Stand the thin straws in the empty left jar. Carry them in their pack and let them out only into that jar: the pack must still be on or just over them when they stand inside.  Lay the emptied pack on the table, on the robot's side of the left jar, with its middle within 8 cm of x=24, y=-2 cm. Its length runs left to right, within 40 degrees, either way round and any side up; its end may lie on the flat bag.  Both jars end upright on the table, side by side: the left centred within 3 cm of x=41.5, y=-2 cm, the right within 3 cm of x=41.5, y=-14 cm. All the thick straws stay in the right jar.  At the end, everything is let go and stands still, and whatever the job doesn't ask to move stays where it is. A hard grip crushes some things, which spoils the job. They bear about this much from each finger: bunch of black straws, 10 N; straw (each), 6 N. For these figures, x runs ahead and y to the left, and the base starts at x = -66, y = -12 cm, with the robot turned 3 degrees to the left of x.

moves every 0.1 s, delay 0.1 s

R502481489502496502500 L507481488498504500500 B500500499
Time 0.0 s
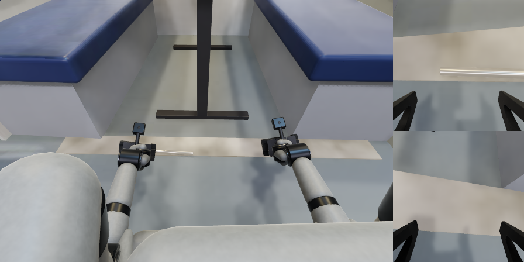C546 R582658385512565575597477504089e576604265 L439661379481568571598521505089e454604262

R506463477505493504500 L516463477495508499500
R510455469506492504500 L520453472495511499500
R511463465504492503500 L520460468494511500500
R506462468504491504500 L521461469493510500500
R507458471504491504500 L522458473493510499500
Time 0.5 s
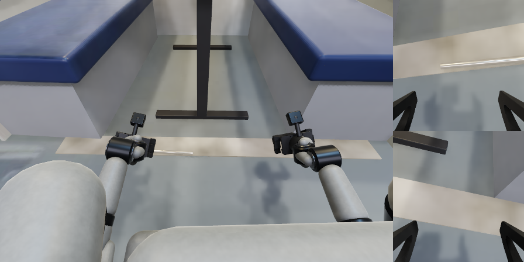C546 R584637375497558582598485514089e583605252 L445641369490573568597522491089e447604255

R506455476504491504500 L523452481495510499500
R505455478504491504500 L522450486495509500500
R505454482504492504500 L522445493496509500500
R505453484504492504500 L524444497497509499500
R505451486504492504500 L525444498497509499500
